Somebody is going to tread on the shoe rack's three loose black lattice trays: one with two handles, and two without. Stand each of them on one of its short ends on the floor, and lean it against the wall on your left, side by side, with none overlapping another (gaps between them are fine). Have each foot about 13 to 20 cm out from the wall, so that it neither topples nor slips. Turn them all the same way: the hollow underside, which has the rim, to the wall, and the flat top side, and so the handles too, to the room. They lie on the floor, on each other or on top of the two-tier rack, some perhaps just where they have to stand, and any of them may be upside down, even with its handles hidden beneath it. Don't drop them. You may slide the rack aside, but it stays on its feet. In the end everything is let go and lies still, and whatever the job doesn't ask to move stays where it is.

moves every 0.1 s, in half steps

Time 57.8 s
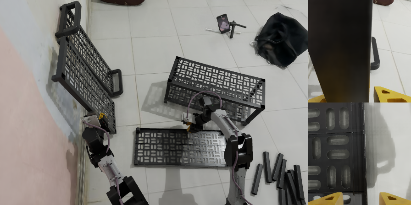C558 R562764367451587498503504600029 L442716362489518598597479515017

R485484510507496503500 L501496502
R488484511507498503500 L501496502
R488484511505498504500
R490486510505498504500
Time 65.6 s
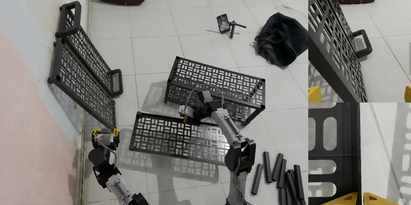C558 R555747371449585510515497599003 L453721345498513599600506502067

R506490498496524501498 L570480484509528547500
R508490497494524499498 L567482484509528547500
R508490497494522499498 L567486484509528547500
R505488497496522501498 L569486483511526546500
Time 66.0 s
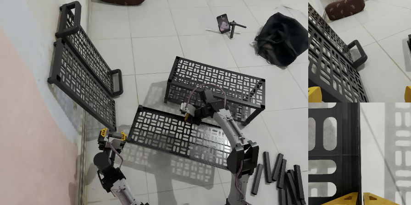C558 R556743371449585516525497597003 L462716341506508599595531492067

R503488498497522502498 L569490483511526546500
R503488498497522502498 L568492481511526546500
R503488498497522502498 L565494481511526546500
R503488498497522502498 L565496481510526545500
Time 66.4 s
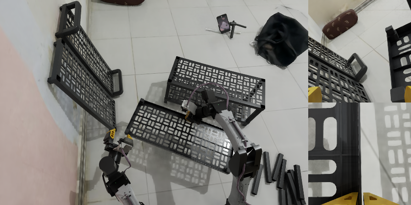C558 R556738372449583522535497594003 L472713338515503599583554485067

R504486495497522502498 L565500481511528543500
R504484495497522502498 L565500481511528543500
R505482494495522503498 L566502480511526543500
R507482495495522503498 L566500480513526545500
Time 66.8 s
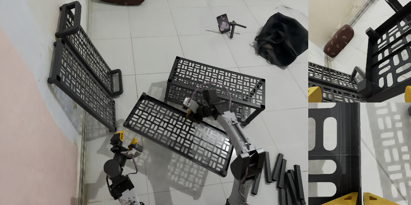C558 R556732372450582527545497589003 L482711334527501596564575481067

R508484494494522502498 L564502479514526544500
R509482491496522501498 L561504479514526544500
R511478487496522501498 L561508479516526543500
R512476486494520502498 L563508477516526543500
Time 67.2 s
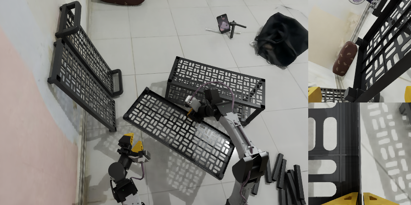C558 R557728371452582531553498585003 L489710330536500593545588483067

R514476482494520502498 L561510479516526543500
R514478485494520502498 L560508477517526542500
R518474487497520502498 L557508477519526540500
R517474486497520502498 L554512476518526539500
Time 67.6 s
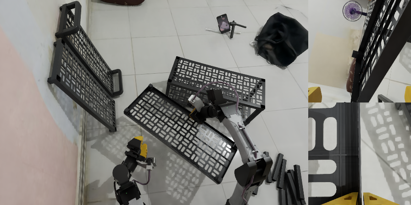C558 R559722368454582534560501580003 L499710326547500588519598490067

R514482492497516502498 L540512484511520529500
R514488492496514501498 L537512486510518525500
R514494495496512501498 L532510487510516520500
R515490497497512500498 L532510487508516519500
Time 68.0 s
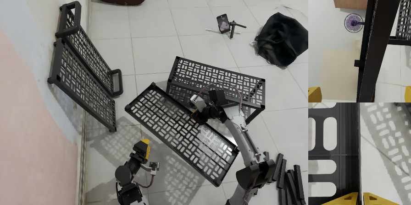C558 R560720366455582534564504576003 L504710324553501585504600497068

R513484498500512500498 L529512489506516515500
R513484501501510502498 L523512494503512510500
R512482503503510500498 L521512492501512509500
R511484502503508500498 L521512492501512509500
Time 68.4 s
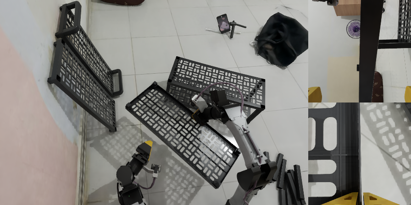C558 R561718364456583534567505574003 L506710322556501583497600501068

R511482502503510500498 L523512491503514510500
R511482505503508500498 L521514492500512507500
R509486506503508500498 L518512494498510504500
R509490509503506500498 L512512496496508501500
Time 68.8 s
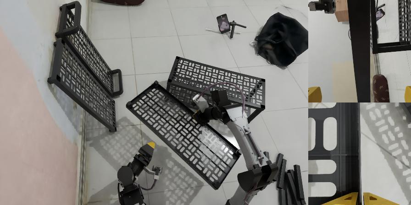C558 R562717363456583535568506573003 L508710321559501581491600504068

R507492510 L509510499494508499500
R506492508 L509510499495506496500
R506494508 L507508500495506496500
R507494510 L507508500495506496500
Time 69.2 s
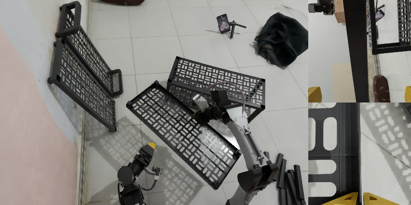C558 R562716363456583535569506572003 L509710321559502581491599505068

R507494510 L507508500495506496500
R506494508 L507506500495506496500
R506494508 L507506500495506496500
R507494510 L507508500495506496500
R507494510 L507506500495506496500
R507494510 L507506500495506496500
R506494508 L507506500495506496500
R506494508 L506506501495506496500
R506494508 L506506501495506496500
R505494507 L507504500495504496500
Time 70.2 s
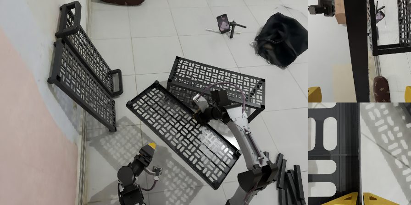C558 R562716363456583535569506572003 L509710321560502580491599505068

R503494508 L506504501496504498500
R503494508 L506504501
R503494508 L506504501
R505496507 L504502499
R505496507 L504502499
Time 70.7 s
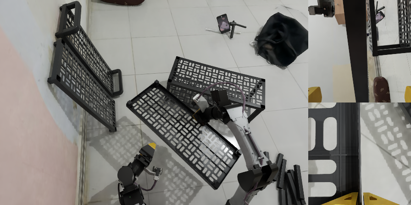C558 R562716364456583536569505572003 L509710321560502580491599505068

R505496507 L504504502
R505496507 L504504502
R505496507 L503502500
R505496507 L503502500
R505496507 L522502524
R503498505 L537502542
R503498505 L533504550495498496500
